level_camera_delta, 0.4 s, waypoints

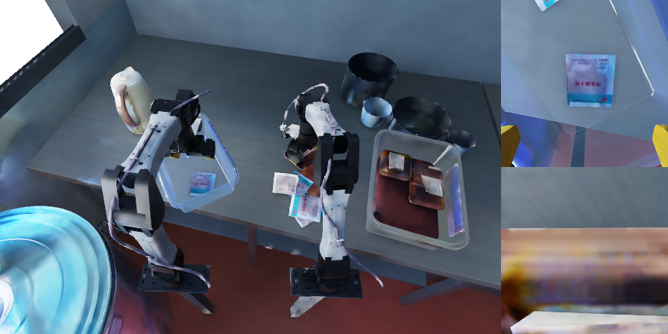R 186 824 606, 3 100 -4, 74 0 67, 71. L -195 711 525, -1 98 18, 100 1 -4, 93. Camera 890, -1 83 56, 100 1 0

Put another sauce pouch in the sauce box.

R499486499502500501495 L500500500500500500501
